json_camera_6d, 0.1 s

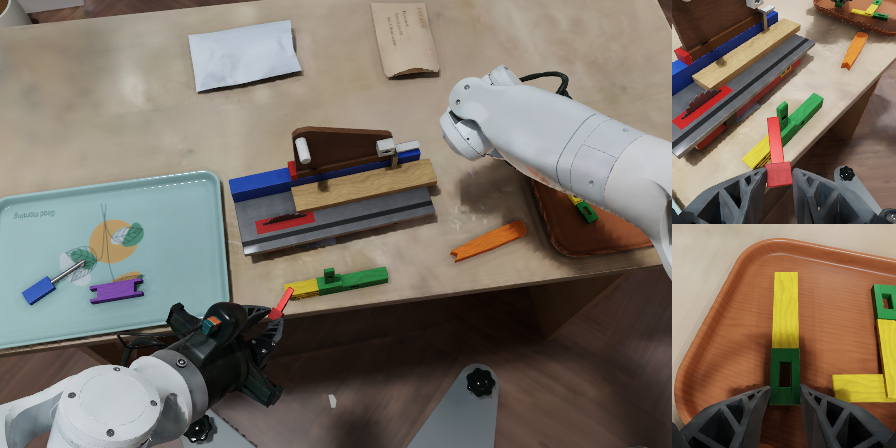R 317 -102 933, 57 9 82, 43 82 -39, 17. L -79 113 713, 48 -25 84, 78 56 -28, 14. Camera 824, 0 -43 -90
{"right": {"position": [0.317, -0.102, 0.933], "rotation": [0.706, -0.568, -0.423, 0.426, 0.818, -0.388], "gripper": 0.017}, "left": {"position": [-0.079, 0.113, 0.713], "rotation": [0.398, -0.789, -0.467, 0.781, 0.559, -0.278], "gripper": 0.014}}

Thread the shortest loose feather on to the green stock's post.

{"right": {"position": [0.316, -0.096, 0.943], "rotation": [0.706, -0.568, -0.422, 0.425, 0.817, -0.389], "gripper": 0.000}, "left": {"position": [-0.079, 0.113, 0.713], "rotation": [0.398, -0.789, -0.468, 0.782, 0.559, -0.277], "gripper": 0.000}}
